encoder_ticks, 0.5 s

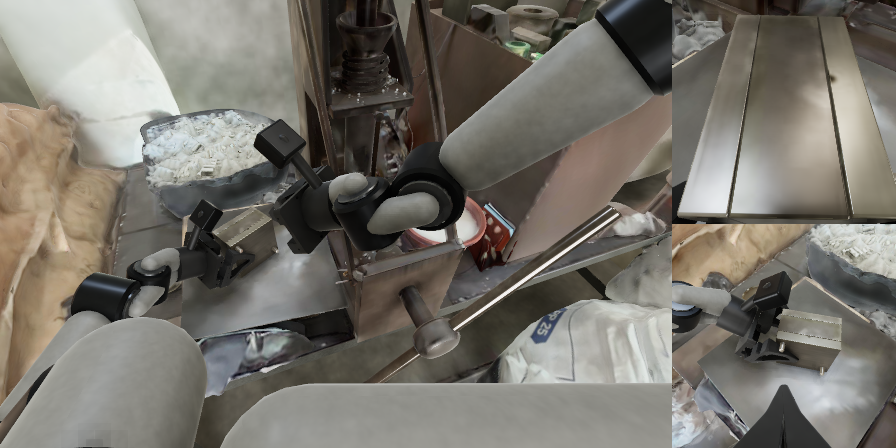R joints -113 14 -117 -111 111 -20 9, 396 146 315, 43 71 -56, 85 -53 -1, 0. L joints 29 52 22 -128 31 25 -41, 481 253 131, 63 -59 -50, -66 -75 5, 58. Torso joints 642. Base. Camera 63 60 640, 70 0 -72, 0 -100 -1
759,2209,715,783,3316,1818,2155,0,2374,2639,2300,595,2400,2334,1581,58,642,0,0,2048

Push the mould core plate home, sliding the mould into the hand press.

683,2323,658,712,3253,1789,2046,0,2311,2632,2260,630,2422,2370,1561,30,642,0,0,2053
